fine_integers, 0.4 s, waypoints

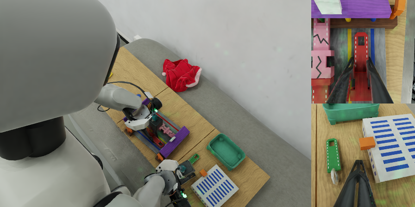R 238 -173 66, 80 -32 -50, -36 -93 1, 0. L 249 -1 55, 0 -62 -79, -100 -1 1, 18. Camera 22 -224 755, 40 38 -84, 69 -73 0
23820,-17314,6558,25280,-4642,14487,0,24874,-75,5506,18504,-18223,6219,1761

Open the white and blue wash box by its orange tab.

24972,-18172,5740,25305,-4625,14556,0,24889,-148,6722,18508,-18224,6207,3261
